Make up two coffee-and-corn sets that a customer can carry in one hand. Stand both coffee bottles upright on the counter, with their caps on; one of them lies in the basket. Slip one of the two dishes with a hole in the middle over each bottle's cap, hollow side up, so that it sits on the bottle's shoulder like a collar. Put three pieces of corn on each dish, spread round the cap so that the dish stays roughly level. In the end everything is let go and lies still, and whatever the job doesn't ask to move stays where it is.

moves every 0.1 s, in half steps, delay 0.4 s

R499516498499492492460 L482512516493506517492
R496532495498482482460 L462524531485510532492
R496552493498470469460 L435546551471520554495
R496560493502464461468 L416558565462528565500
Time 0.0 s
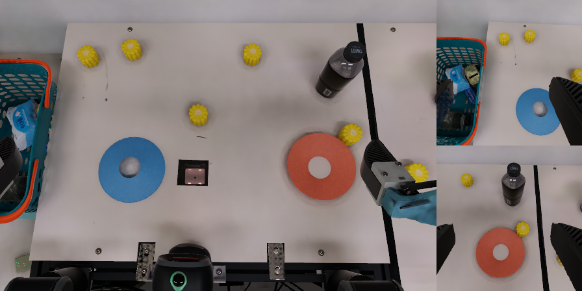C574 R562596276498567574600500504094 L418595276501563578600497501095

R494570494504456454480 L397568565456538571500
R493576492503452453493 L385568561453542570500
R496580493504448448500 L378574550450550565500
R496582493505446446500 L375578541446552560500
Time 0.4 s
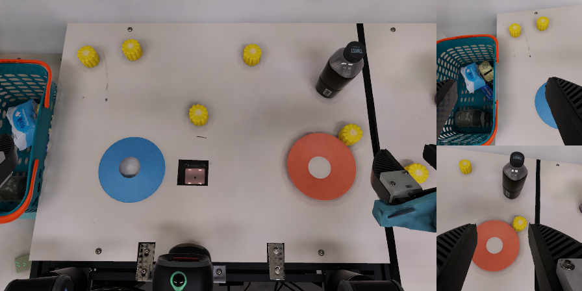C574 R561605275497570571598487516038 L410602282492572569598520491087

R496582493506446448500 L375590530440558549500
R494582494506446448500 L379598523438560541500
R496580493504446448500 L389610515438564529500
R496580493504444448500 L398622510437564520500
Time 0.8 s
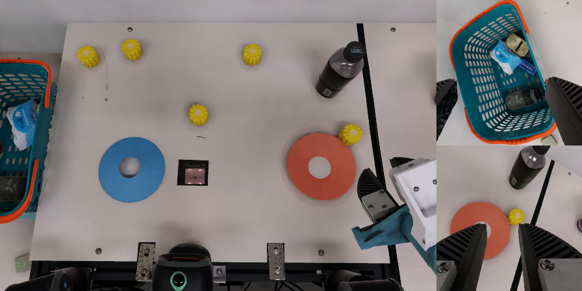C574 R560622272496572569579460546030 L388619290477587544576544452087

R496580493504444448500 L415634505438564510500
R494580494502444449500 L429640500440564503500
R494578496499444452500 L443646493441564494500
R495576497496446455500 L451648485444564489500
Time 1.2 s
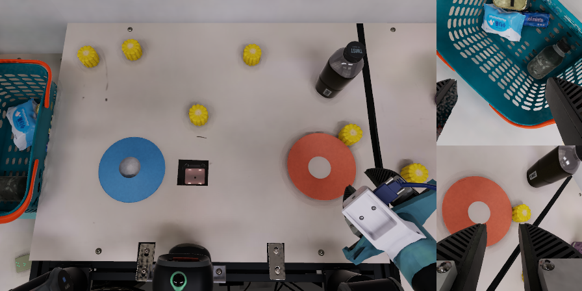C574 R559636270496574568553444564030 L373635292475595521550531419087

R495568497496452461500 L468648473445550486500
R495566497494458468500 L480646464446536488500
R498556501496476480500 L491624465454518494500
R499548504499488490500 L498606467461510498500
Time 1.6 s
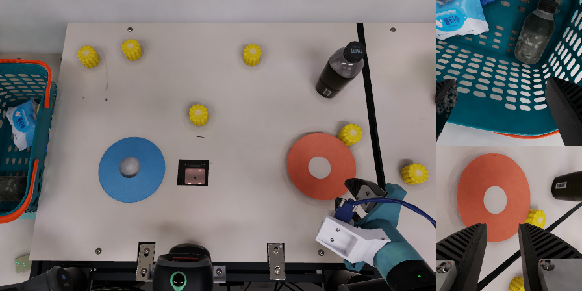C574 R559650268496576564514437576030 L364660290481598494518498402087

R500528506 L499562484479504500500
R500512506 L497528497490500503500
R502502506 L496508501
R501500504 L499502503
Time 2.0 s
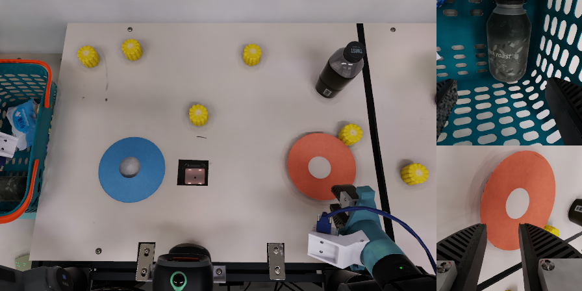C574 R558660267495579561491439579030 L362683284485594470501470405087

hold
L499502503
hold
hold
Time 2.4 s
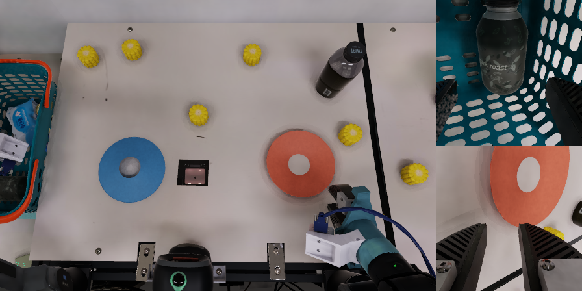C574 R558662268495579561491439578030 L362686283484593466502466406087

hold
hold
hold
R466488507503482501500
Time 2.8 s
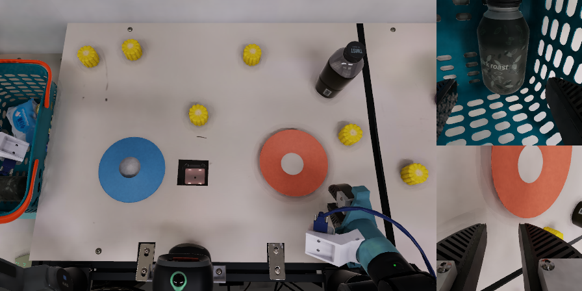C574 R558662268495579561491439578030 L362686283483593466502466406087

R433476515507464502500
R428488519507462502500
R440502522509470503500
R465504516507482502500
R481504506504490501500
R492500501
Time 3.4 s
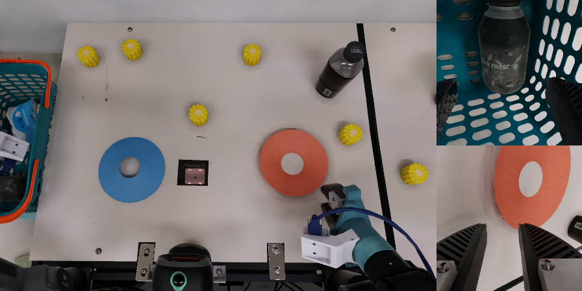C574 R550661269485578561478438575030 L362686283483593466502466406087

R494500500
R496500499
R496500499
hold
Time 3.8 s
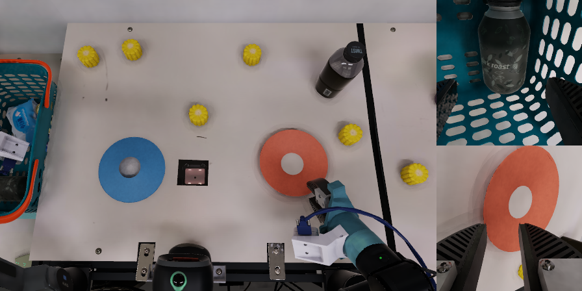C574 R547662271482577562474436572030 L362686283483593466502466406087

hold
hold
hold
R498510501 L497528490
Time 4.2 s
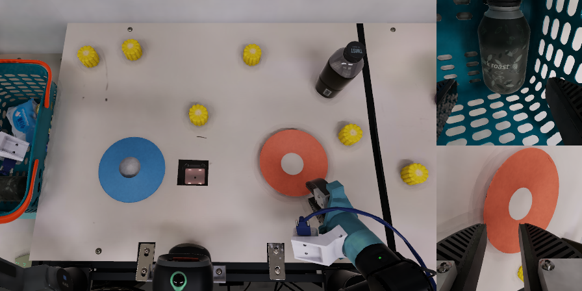C574 R547662271482577562473436572030 L362686283483593466502466406087

R499522503 L493556479500504500500
R499530504 L493582471
R500532506 L496592468
R499526511 L499582471
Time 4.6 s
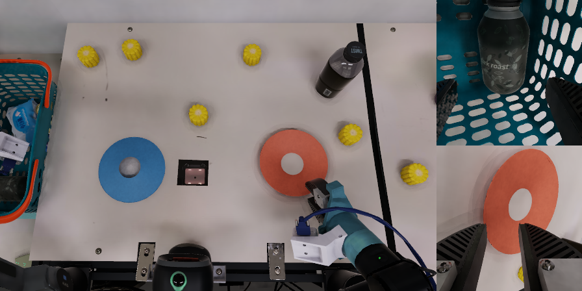C574 R547662271481577561474436572030 L362687283483592466502466406087

R498522513 L501570477
R497512518 L500544487
R495506518 L500524494
R496502520 L501510497504500499460
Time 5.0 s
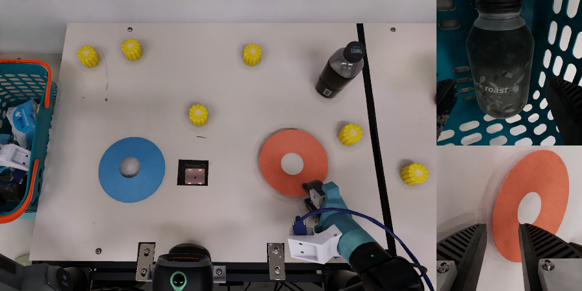C574 R546668271481577561474436573030 L361701278483592465500465407087

R496502520 L501506496501500497460
R498504513500500500495 L501506496501500497460
R502504506499502498495 L501506496502500499460
R504506499497502499491 L501504496501500497460
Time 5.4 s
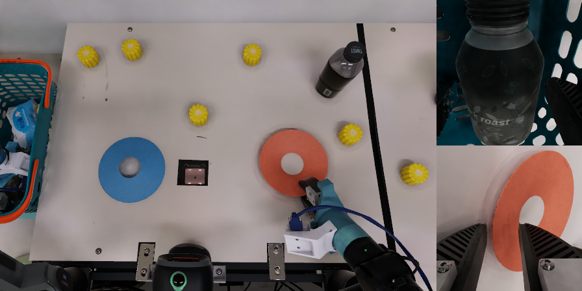C574 R545669274480576561474435572030 L361704277482592466500465406070

R505506496499502498494 L501504497501500497460
R505506496499500498491 L501474508
R506506494499500498494 L502444520
R506506494499500498491 L500400538504502499490
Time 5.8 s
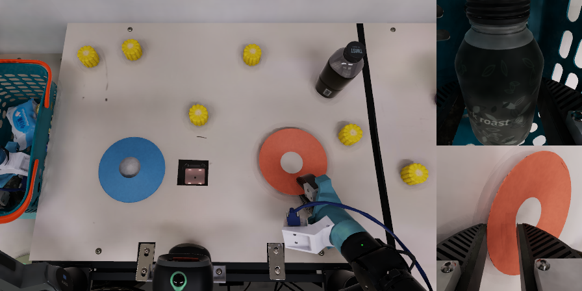C574 R544670275480576561475436572024 L361704277482592466500466406066

R506506494500500500494 L491360551507500502490
R505504496502500499487 L491338562524500503490
R505502496502500499489 L493330561537498503490
R505502496499500498490 L503344560552482506490
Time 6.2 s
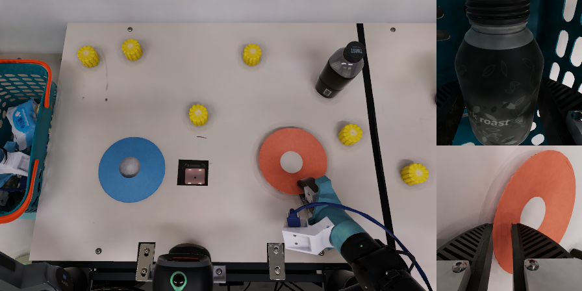C574 R545671274480577561474436573013 L361700278484593466500465406066

R506504494499500496491 L511356560562466509490
R506506494497500497491 L521374558566450508490
R506506494 L528388560570440507490
R506506494 L529394558570436502490
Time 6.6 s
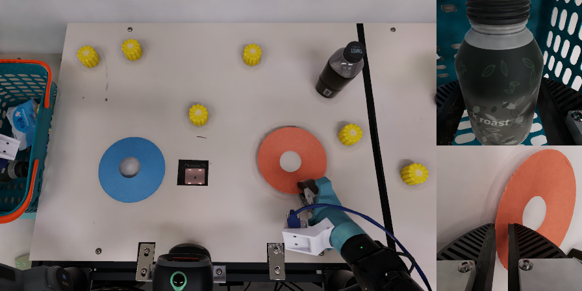C574 R545671274480576562475435572010 L360676288483597482502482402066

R506506494 L527392556574434501490
R506506494 L528386554577434496490
R504506494 L529380551578436494490
R503496495 L567394550577454490490
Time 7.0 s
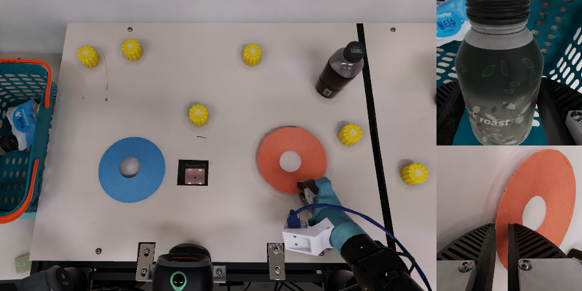C574 R545671274480576562474435572010 L364660294481598508532514406066

R501488497 L600410549572472489490
R501476497 L634436551563494488490
R499468498 L649452550555510488490
R497462499 L655458548553520487490
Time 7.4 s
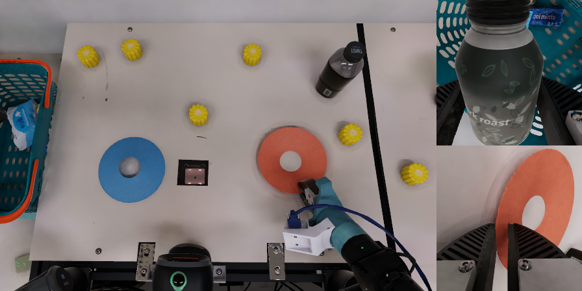C574 R545670274480576562474435571009 L370646299476591535562542434066

R497458503503500501493 L658456545550524486490
R498448513509500501493 L658454545548524480490
R497440522513500502494 L658450545547526476490
R499432534520500502495 L658448547544526473490
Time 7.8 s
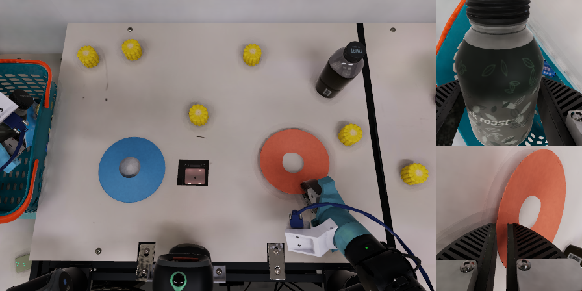C574 R546667273482577561474437573007 L394644303483581556564552443066

R500422546528500501496 L660448547541526470490
R504414558534500500500 L664446545537526465490
R505408566537500498500 L665448543532526462490
R505400574543500496500 L669450540527524462490
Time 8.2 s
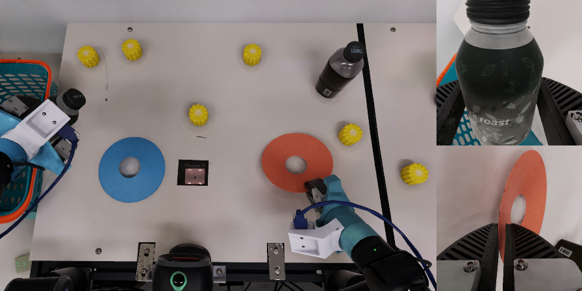C574 R546660274482576563474435571004 L420645306502573569560554441066

R502388583547498495499 L670452537524522458490
R501384588547498495499 L671448539521520455490
R501386588545498496499 L672440545521518453490
R502388590542498495499 L676432548519514450490
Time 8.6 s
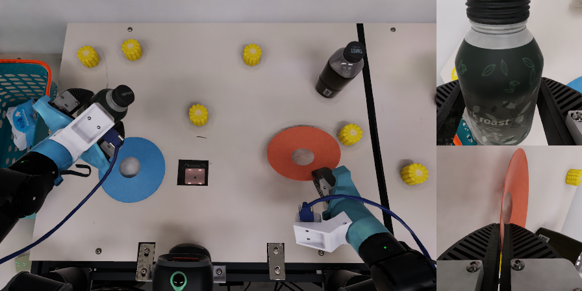C574 R549652280485569571473428564002 L446644310524563573559550437066

R502390590541496491499 L679428547521516449490
R503392592539496491499 L678436543519514448490
R503392592539496489499 L677442539514512445490
R503394592539496489499 L677450533512510446490
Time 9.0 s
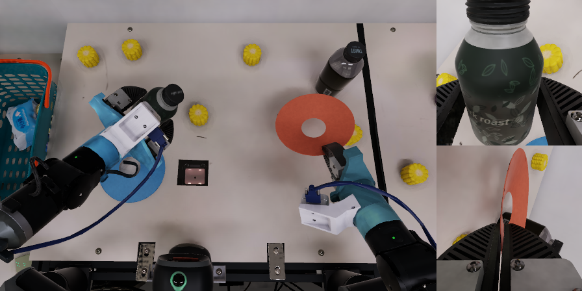C574 R551640291489556582470420551002 L471647313542557570560540431066

R503396592538496488499 L678456528509510444490
R506400589538496488499 L676460529511510444490
R507406586536496488499 L674462530508508441490
R516428568532500489499 L666460530510508440490
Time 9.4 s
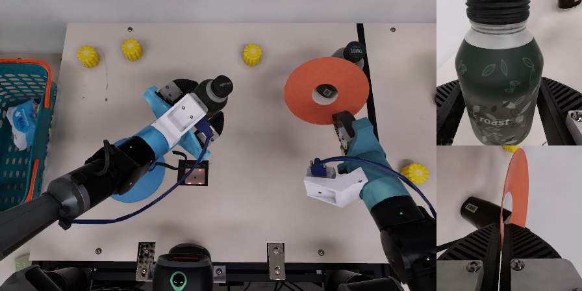C574 R554629304492546588464416541002 L498649317558547567563527427066

R524450553528502489499 L658458526509508438490
R526472534522504491499 L616462521510506448490
R526482523520506496499 L581466516512504460490
R513482515516504499499 L548450512513502470490
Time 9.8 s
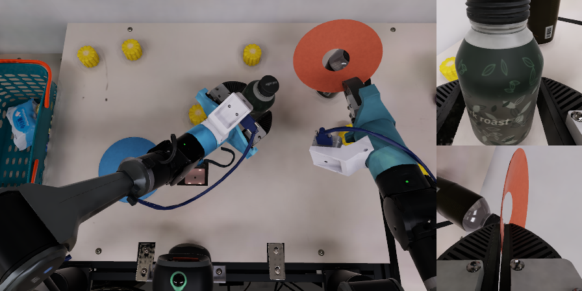C574 R557622315495538593457415532002 L524657320569536563563512424066

R504474513515502501499 L533434510515502476490
R496468514515500501499 L523430507515502480490
R495464512515498501499 L523430505513502481490
R494466513515498501499 L521430506513500481490
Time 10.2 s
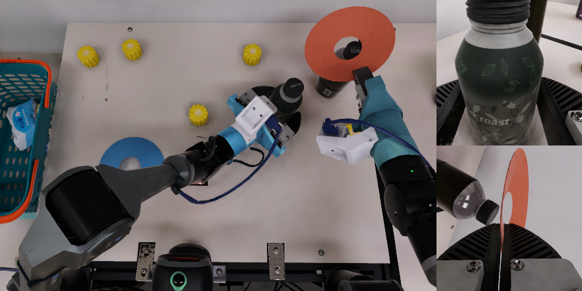C574 R562623318500535594454417531002 L536664322574526562564501423066

R494466513515498501499 L521430506513500481490
R493470511513498502499 L520436504511502484490
R496478508509500501499 L514448504509500489490
R497488505 L505466503504500494490
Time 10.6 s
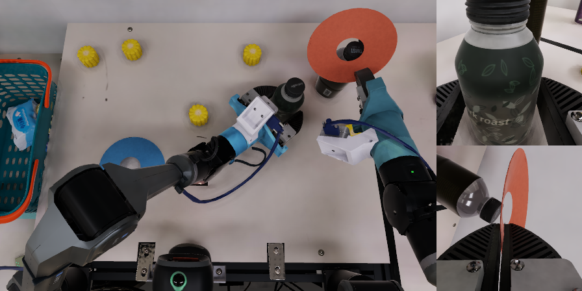C574 R562623318501534594454416530002 L537663322575524562564501423066

R499494503 L501480502
R496496501 L499490503
R496496501
R496496501
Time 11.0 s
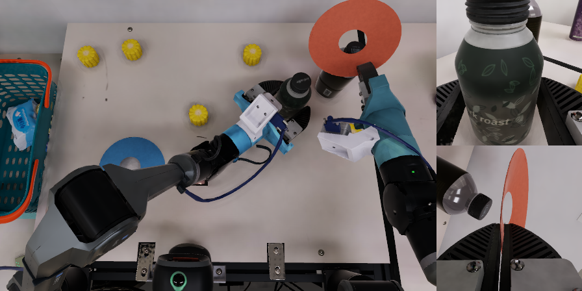C574 R562620319501529596455415526002 L540657323577517562563501422066

hold
hold
hold
hold
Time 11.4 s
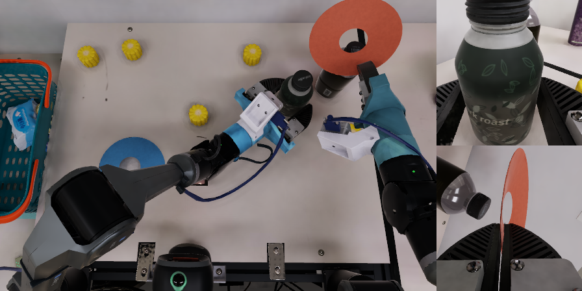C574 R562620319501528596455415526002 L540655323577516562563501422066

hold
L498504501
hold
hold
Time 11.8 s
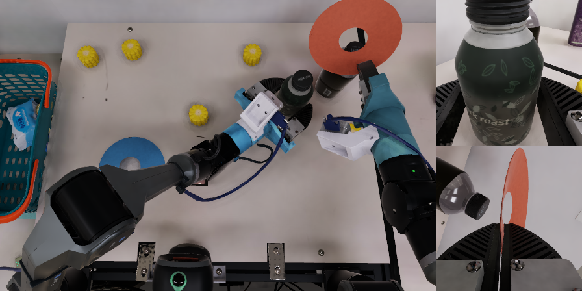C574 R562620320501528596455414525002 L540655323577516562563501422066

R503504501 L472494492500498500490
R503508501 L444484484501496497490
R503510501 L408488469503492497490
R504514501 L382492461503490497490
R506518498 L383512458501490497490
R506522498497502499499 L391530462498490501490
R508522498 L426540474498492501490
R510522497 L455544483
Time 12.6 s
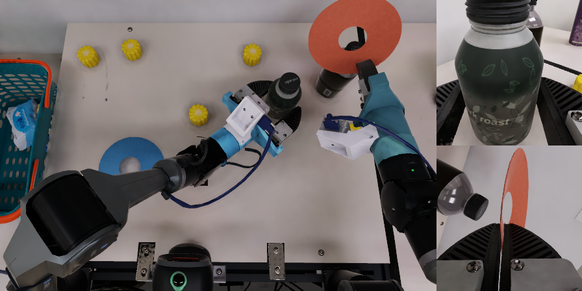C574 R561620320500527596455414524002 L528653318575515564565500424066

R510522497 L479542494
R508522498 L490548495498500501490
R510522497496502499499 L492550494
R510522497 L494544494
